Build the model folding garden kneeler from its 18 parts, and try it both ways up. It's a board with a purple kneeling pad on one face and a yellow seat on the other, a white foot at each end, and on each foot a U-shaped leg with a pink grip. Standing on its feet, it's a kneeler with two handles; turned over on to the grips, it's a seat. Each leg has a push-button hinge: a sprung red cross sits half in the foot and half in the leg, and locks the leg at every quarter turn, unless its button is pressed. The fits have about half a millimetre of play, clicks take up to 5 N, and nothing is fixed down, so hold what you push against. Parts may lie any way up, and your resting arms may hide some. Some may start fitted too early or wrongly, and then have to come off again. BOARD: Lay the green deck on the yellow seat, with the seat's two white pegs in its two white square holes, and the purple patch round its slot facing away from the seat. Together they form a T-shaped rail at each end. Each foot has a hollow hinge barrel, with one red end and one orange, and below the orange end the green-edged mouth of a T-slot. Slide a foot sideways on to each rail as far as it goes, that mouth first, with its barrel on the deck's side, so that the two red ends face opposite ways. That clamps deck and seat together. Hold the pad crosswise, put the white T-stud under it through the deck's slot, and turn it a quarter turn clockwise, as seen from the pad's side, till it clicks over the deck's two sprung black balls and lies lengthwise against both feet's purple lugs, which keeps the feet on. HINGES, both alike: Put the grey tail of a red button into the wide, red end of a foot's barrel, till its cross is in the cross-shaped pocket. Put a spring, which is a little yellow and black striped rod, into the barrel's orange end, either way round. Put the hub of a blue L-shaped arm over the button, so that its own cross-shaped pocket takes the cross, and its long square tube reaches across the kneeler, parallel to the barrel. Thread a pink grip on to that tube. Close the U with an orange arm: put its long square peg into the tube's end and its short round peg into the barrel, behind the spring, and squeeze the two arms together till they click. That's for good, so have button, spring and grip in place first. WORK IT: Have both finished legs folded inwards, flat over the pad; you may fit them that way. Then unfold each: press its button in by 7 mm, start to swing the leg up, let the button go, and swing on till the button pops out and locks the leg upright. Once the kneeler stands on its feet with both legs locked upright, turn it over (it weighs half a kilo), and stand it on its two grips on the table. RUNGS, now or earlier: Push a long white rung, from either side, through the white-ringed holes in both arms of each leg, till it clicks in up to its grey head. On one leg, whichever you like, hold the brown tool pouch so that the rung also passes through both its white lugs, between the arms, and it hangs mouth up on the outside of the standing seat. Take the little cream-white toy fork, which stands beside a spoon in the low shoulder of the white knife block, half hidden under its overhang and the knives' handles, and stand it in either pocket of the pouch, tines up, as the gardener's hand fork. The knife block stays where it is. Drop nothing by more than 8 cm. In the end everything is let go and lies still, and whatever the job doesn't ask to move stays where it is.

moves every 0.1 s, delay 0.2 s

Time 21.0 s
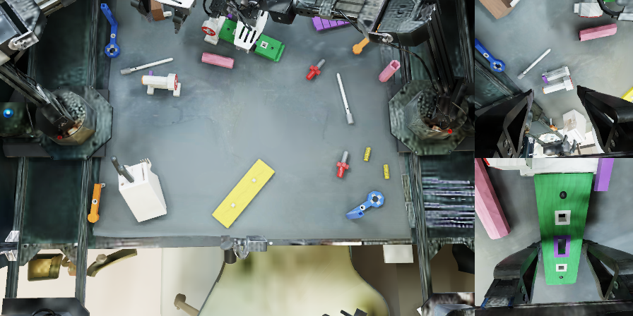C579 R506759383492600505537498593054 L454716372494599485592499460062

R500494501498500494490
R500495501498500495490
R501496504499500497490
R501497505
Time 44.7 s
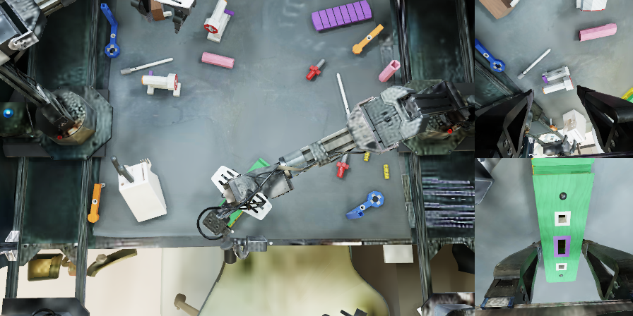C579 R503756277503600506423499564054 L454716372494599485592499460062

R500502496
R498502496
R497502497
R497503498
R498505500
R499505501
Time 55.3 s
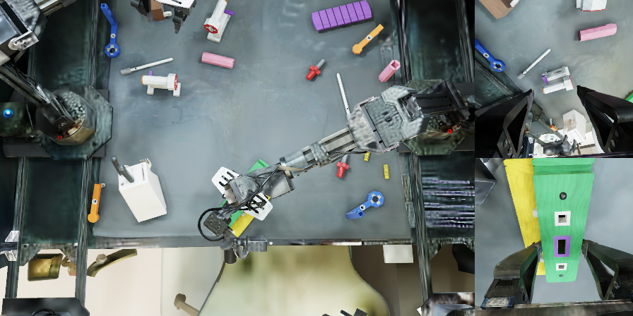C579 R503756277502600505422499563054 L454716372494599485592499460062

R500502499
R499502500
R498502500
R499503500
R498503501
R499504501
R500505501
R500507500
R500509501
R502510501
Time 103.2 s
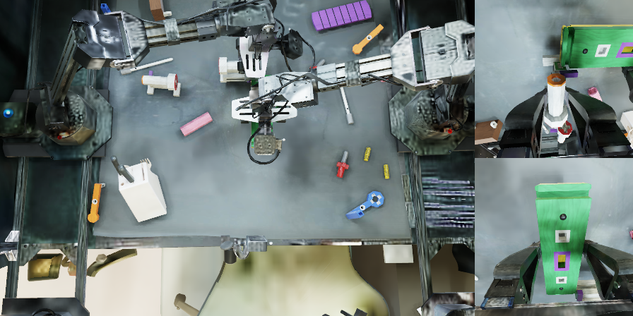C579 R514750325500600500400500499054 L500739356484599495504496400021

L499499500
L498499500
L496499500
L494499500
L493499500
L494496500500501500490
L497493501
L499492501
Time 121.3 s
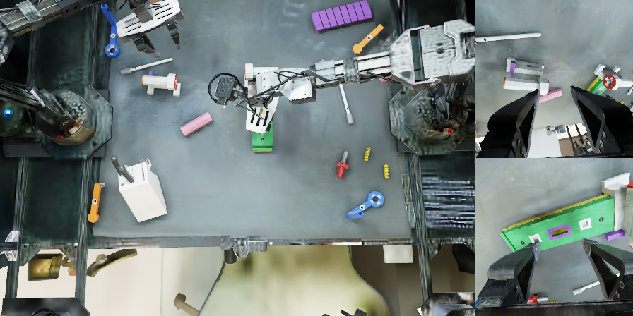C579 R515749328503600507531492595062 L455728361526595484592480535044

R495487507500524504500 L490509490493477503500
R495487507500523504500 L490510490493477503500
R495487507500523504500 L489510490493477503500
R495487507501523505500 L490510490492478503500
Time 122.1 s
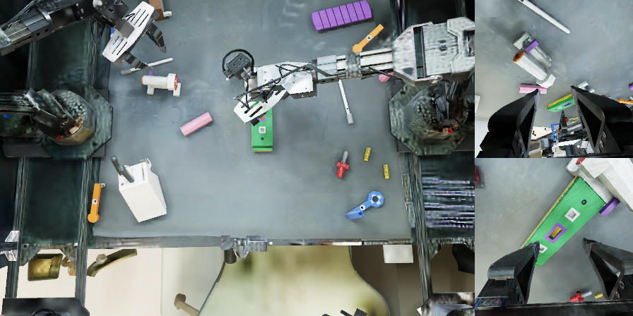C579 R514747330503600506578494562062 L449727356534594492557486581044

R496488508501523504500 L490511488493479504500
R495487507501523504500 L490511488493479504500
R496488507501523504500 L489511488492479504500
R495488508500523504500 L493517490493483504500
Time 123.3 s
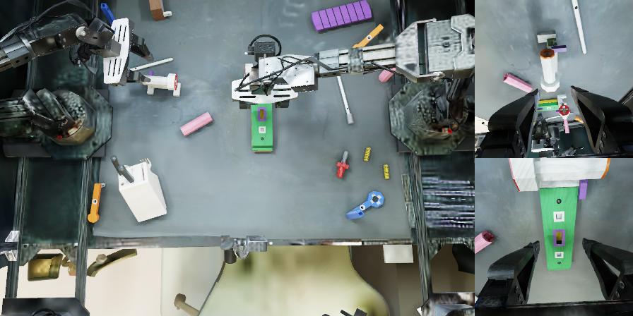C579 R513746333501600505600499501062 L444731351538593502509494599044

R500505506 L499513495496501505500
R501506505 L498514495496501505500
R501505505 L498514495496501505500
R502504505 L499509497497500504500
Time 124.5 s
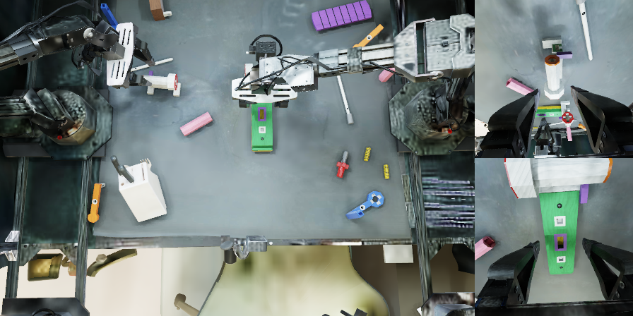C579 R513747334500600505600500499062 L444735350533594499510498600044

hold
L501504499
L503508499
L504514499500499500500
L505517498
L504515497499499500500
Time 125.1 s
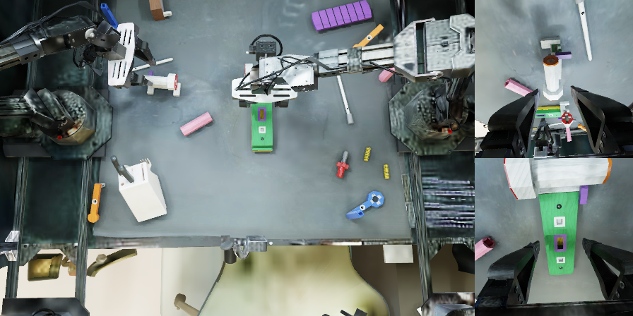C579 R513748334501600505600500498062 L445736350534594499509498600044

L503514497
L503512497
L503510497
L502508498
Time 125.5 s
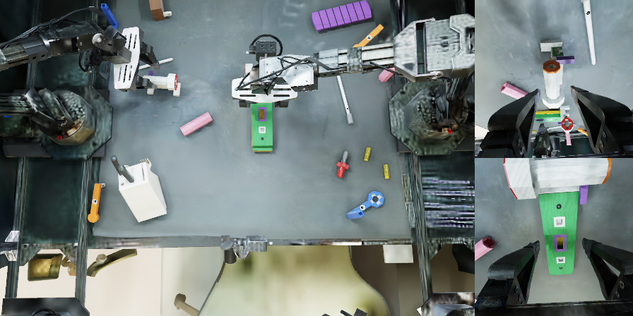C579 R513748334501600505600499498062 L447741350533594499508498600044

L502508498
L502509497
L502508497
L501505497
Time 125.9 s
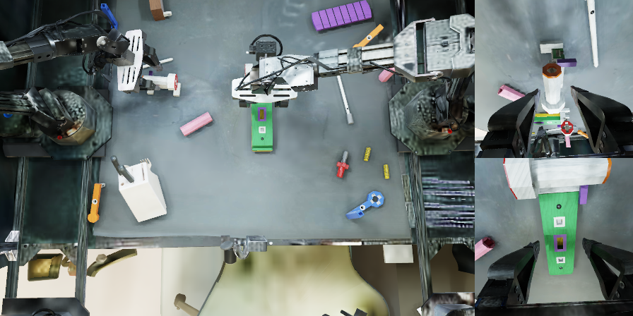C579 R513748334501600505600499498062 L448744350533594499507499600044

L499504497
L499502498
L499502498
L499502497500501500460
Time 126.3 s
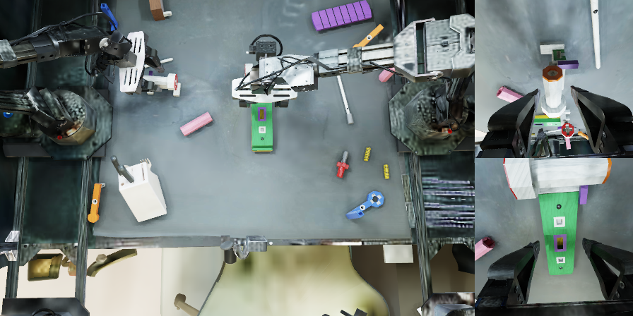C579 R513748334501600505600499498062 L448745350533594499507499600044

L499501498500500500460
L499501499500500500471
L499500499500500500480
L499501499500500500480
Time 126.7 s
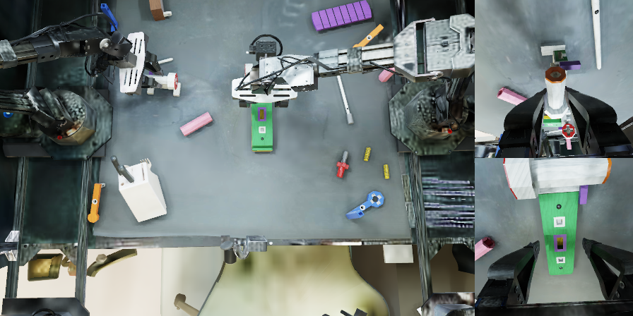C579 R513748334501600505600499498062 L448745350533594499508499600021

L499500499500500500480
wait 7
R499502500
R500504500
R500506500
R500506501500499500500
R500507500
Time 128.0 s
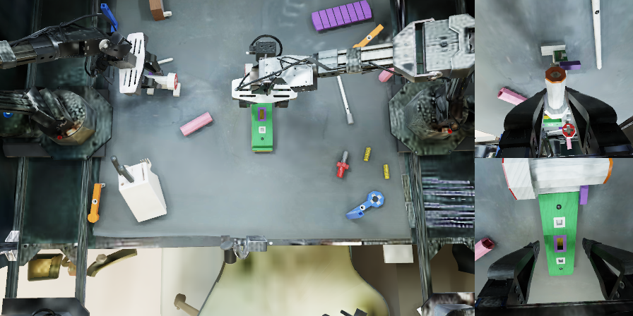C579 R513748334501600505600499498062 L448745349533594499508498600021

R500505501
R499505500
R499505500500498501500
R500505501
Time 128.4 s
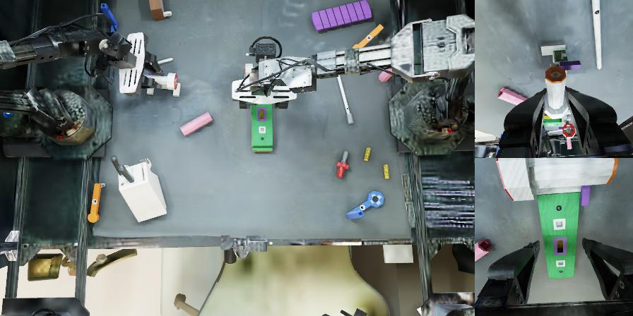C579 R513750334501600505600499499062 L448745349533594499508498600021

R500506500501498500500
R500507501
R500505501501498500500
R500505500
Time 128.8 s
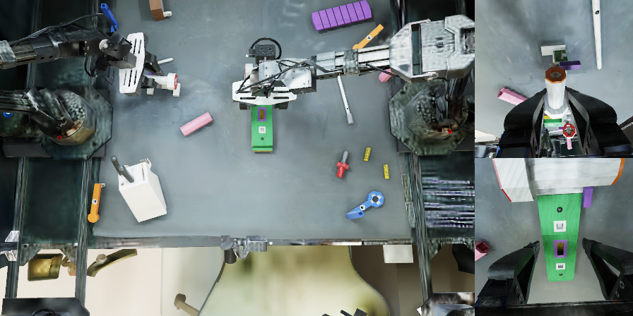C579 R513752334501600506600499500062 L448745349533594499508498600021

R500506500
R499506499
R500505500
R500505500
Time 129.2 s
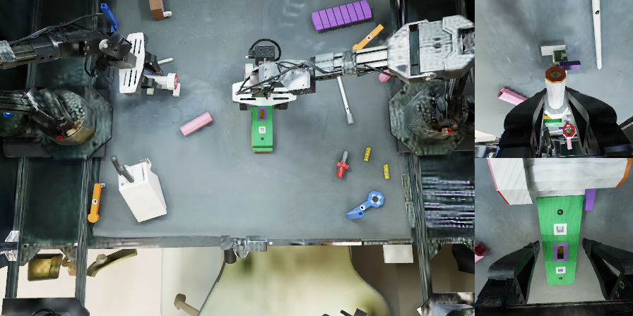C579 R513754334501600506600499500062 L448745349533594499508498600021

R500506499
R499506500
R500506500
R499506500
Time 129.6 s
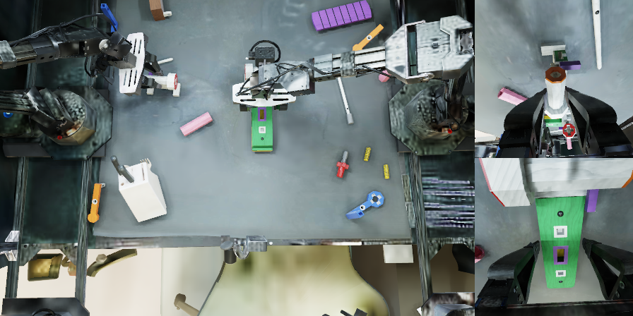C579 R513756334501600506600499501062 L448745349533594499508498600021

R500506500
R500506501
R500505500
R500505501
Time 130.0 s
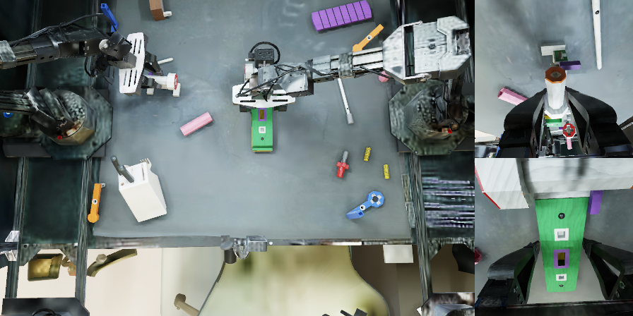C579 R513758334501600506600499501062 L448745349533594499508498600021

R500504501
R499503500
hold
hold
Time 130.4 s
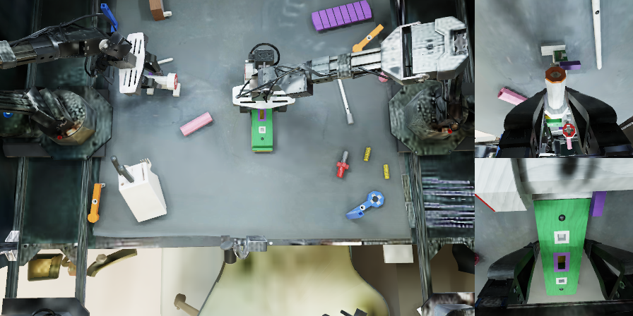C579 R513759334501600506600499501062 L448745349533594499508498600021

hold
hold
R500500500500499500460
R500500499500499500460
R500500500500499500460
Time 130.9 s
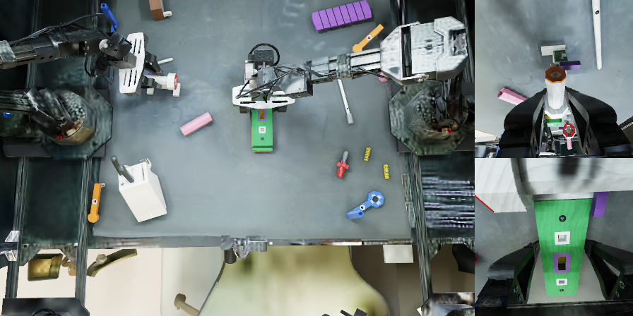C579 R513760334501600506600499501058 L448745349533594499508498600021

R500500500500499500460
R500500500500500500460
hold
hold
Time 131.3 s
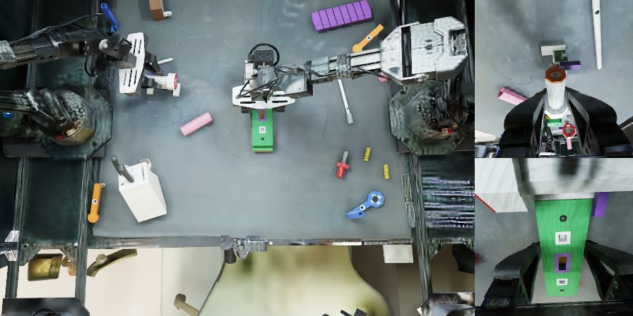C579 R513760334501600506600499502054 L448745349533594499508498600021

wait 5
R500494500
R500488500
R500480500500495500490
R498473500500491500490
R494473499500485502490 L501494500
R491474498500481503490 L501488500
R491479497499479503490 L503482501500505500490
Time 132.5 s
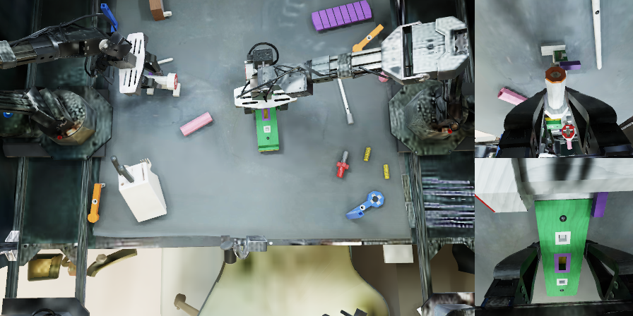C579 R515758334505600506599495510054 L448745349533594499508499600021

R491480498499479503490 L507478503501509499490
R491480498499479503490 L510484504501516498490
R490480497499479504490 L512490505501520498490
R490480497500479504490 L513494506500521498490
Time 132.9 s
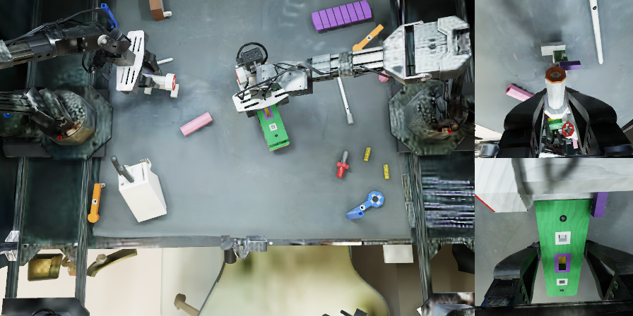C579 R515755334505600506593493536054 L448741348532595495516500599021

R491480497500478503490 L514496506500521499490
R490480496500478503490 L514496506500521499490
R490480494499478504490 L514496506500521499490
R489481494499478504490 L513496506500521499490
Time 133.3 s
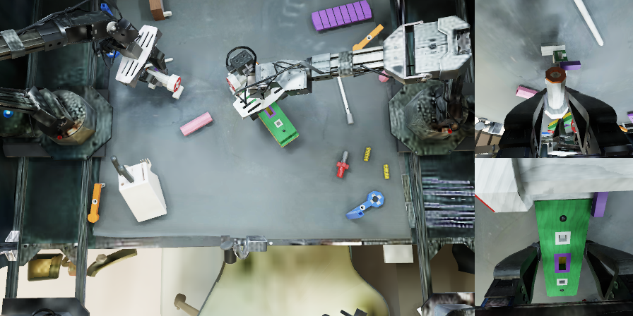C579 R515754334505600505579493561054 L451740349529595487543499590021

R489482493499478504490 L513496506500522498490
R489481492500478504490 L513496506500522498490
R490483493500478503490 L513495507501521498490
R490483492499477503490 L513495507501521498490
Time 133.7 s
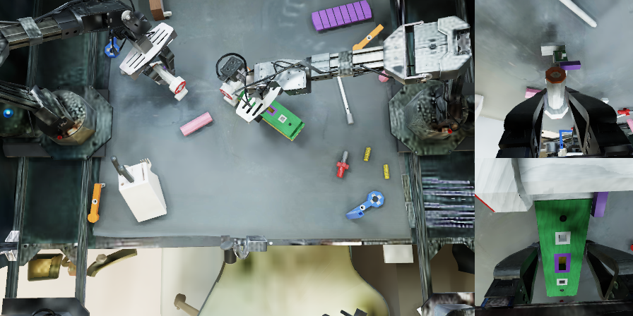C579 R514752333504600505559494580054 L454740349524595478566500575021

R490484492499477503490 L513496506501522499490
R490485493499478503490 L513496505501523499490
R491486492499478503490 L513497504501524499490
R491486492499478503490 L513496504501524498490
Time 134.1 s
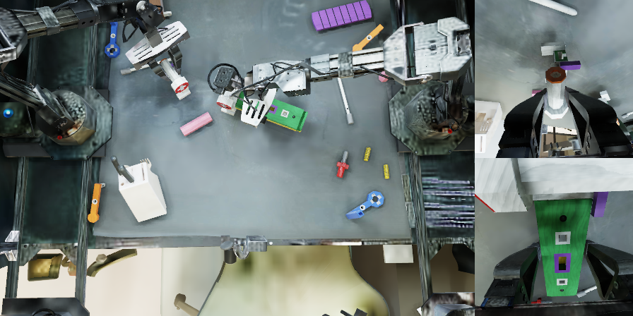C579 R514751332504600505533494594054 L457740350518594472584500555021

R491487491499478503490 L513496504501524498490
R490487491499478503490 L513495504501524498490
R490488492499478503490 L513495504501523499490
R490488491499477503490 L514495504501523498490
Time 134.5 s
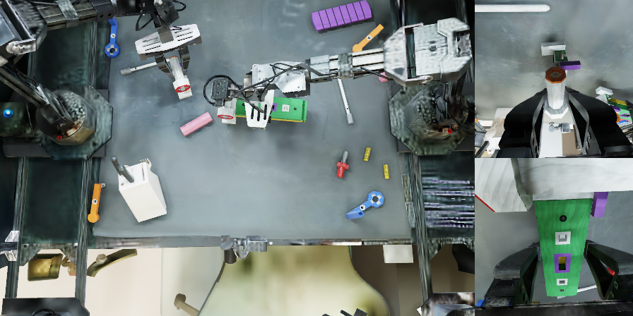C579 R513750331503600504506496600054 L461740351509594468596500528021

R491490491499477503490 L514495504501524498490
R491490491499478503490 L514495504501524498490
R491491491499478502490 L514494504501524498490
R491491491499478502490 L514494504501524498490
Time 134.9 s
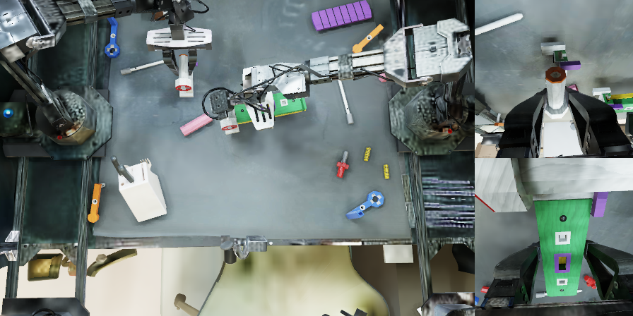C579 R513749330503600504477497597054 L464740352500594466600500500021

R491492491499478502490 L513494504501523498490
R492494491499478502490 L513494504501523498490
R492494491499477502490 L513494505501524498490
R492495491499478502490 L514494505502524497490
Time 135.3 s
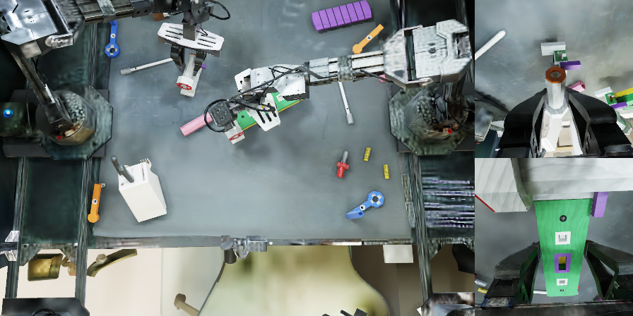C579 R512749329502600504451498587054 L467740353490594467596500472021

R491494491499478502490 L514494504502524497490
R491494491498478502490 L514493504501524497490
R491495490498477503490 L514493504501523498490
R493496491499478502490 L514493505501523498490
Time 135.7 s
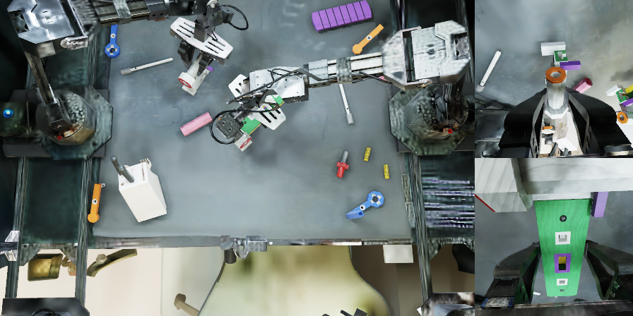C579 R512749328502600503428499569054 L470741354481594471584500445021

R493496491499478502490 L514493505501523497490
R494497491499478502490 L514492505501524497490
R493497491499477502490 L515492505501524497490
R494498492499478501490 L515492504502524497490
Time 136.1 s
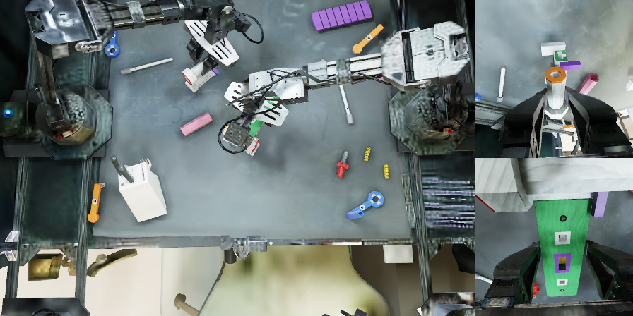C579 R511750328501600502411500546054 L473741355474594477565499424021

R495499492499478501490 L514492504501524497490
R495499491498478501490 L515492504501524497490
R495499491498478502490 L515492504501523497490
R496499492498483502490 L515491504502523497490
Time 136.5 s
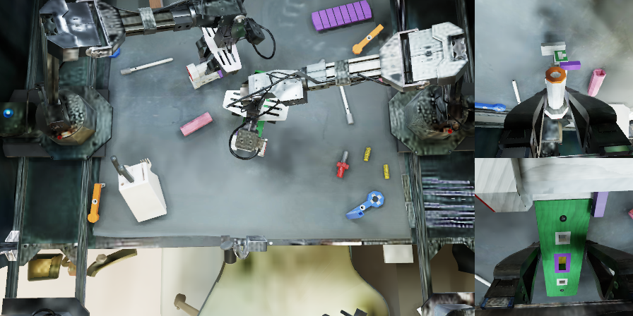C579 R510751327501600502402501519054 L476741356468594485540499408021

R497499493499488501490 L515491504501523497490
R499499493499494501490 L515491502501519497490
R499498493 L515491501501513497490
R498498494 L515491500501509496490
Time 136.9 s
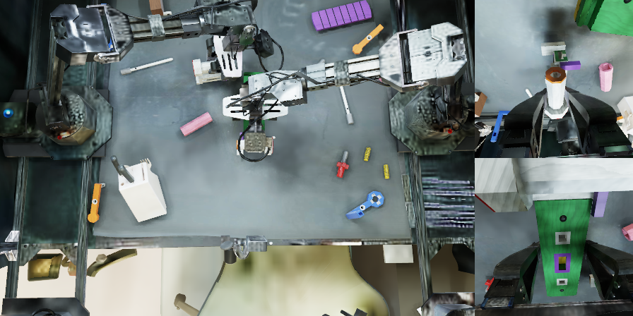C579 R509751327500600501400500499054 L480741357465594493514498401021

R499497493 L513491500501507496490
R499497494 L512491499501505497490
R499497494 L511491499501503497490
R499497494 L511490498501502497490
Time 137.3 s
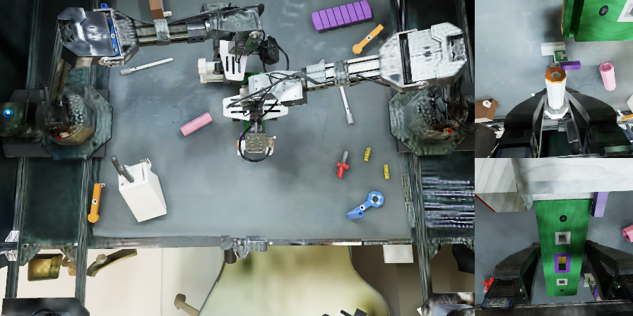C579 R509751327500600501400500498054 L483741357465594497504498400021

R499497496 L510490498501501497490
R499497499 L509490499501501497490
R499497500 L507490500501501497490
R499497500 L506490501501501497490
